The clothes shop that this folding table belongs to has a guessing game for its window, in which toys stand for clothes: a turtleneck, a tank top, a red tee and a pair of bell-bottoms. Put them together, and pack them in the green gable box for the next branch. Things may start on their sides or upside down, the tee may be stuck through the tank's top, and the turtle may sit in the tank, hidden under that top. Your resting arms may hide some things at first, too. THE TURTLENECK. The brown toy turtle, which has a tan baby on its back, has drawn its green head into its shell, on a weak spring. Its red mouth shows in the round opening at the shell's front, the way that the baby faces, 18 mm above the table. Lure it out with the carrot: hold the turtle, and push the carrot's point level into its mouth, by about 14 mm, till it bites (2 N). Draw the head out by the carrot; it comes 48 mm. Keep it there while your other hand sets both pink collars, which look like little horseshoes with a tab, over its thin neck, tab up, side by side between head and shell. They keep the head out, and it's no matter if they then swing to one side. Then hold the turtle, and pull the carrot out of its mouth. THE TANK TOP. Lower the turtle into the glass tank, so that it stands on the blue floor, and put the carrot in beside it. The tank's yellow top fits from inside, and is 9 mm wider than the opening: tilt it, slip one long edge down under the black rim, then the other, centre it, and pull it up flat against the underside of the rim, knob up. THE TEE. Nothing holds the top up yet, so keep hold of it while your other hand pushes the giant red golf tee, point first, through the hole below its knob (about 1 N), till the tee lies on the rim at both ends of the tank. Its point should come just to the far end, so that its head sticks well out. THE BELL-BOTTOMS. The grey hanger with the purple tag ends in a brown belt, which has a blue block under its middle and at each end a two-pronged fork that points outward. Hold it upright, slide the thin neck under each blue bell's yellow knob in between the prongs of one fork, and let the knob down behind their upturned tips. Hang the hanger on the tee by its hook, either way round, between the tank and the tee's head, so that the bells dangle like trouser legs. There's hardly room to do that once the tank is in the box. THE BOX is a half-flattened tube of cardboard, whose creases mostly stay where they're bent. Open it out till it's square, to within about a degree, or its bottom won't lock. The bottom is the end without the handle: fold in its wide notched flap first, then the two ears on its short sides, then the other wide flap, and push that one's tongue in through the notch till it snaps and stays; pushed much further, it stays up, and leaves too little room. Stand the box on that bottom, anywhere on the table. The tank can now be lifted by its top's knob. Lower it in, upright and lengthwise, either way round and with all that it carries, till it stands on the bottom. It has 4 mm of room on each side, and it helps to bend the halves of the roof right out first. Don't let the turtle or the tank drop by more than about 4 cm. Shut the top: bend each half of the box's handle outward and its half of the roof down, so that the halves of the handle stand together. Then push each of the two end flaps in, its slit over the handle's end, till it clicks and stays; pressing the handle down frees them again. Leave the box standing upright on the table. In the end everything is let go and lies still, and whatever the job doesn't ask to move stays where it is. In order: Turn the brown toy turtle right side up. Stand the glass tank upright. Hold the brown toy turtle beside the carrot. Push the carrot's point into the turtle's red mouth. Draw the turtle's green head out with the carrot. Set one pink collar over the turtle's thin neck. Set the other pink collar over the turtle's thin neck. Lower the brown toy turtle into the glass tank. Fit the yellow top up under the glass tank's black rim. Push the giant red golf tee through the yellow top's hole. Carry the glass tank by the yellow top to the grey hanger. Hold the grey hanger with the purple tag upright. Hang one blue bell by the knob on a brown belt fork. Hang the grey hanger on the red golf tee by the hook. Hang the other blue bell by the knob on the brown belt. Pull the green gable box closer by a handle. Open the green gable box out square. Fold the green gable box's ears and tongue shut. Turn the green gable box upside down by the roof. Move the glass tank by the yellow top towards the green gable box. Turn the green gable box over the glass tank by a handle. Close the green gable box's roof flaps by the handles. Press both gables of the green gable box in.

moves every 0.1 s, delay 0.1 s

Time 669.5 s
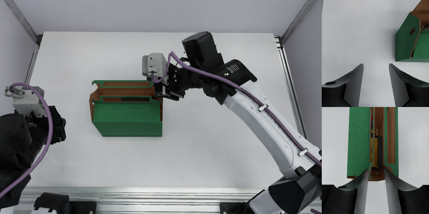C565 R494646331417554513498472596029 L422655312497552585600500503039

R498493509535496507500
R499491509535497507500
R499490509535497507500
R499490508535498507500
R500490507535498507500
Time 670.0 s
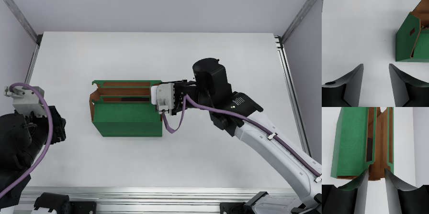C565 R495649329412541526496442581029 L422655312497552585600500503039

R500489508533498506500
R499488508531498506500
R496488511524499505500
R493490513517500503500
R492492515512500502500
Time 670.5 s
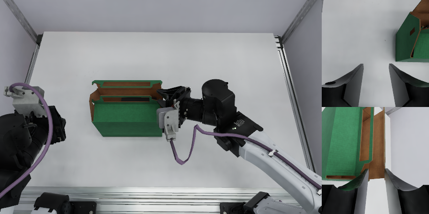C565 R496648328409527532498421562029 L422655312497552585600500503039

R491497515508501501500
R492504515505501500500
R493508513503501499500
R495508511
R496507510
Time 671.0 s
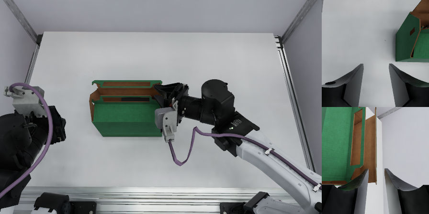C565 R494646330408523533500418557029 L422655312497552585600500503039

R497507509
R497508509
R497509509
R497509509
R497509509
R497509508
R497509509
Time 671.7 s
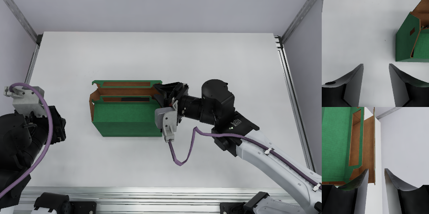C565 R494645330408522533501417556029 L422655312497552585600500503039

R498508508
R498505506
R498504506
R498504506
R498504506
R498504506
R498504506
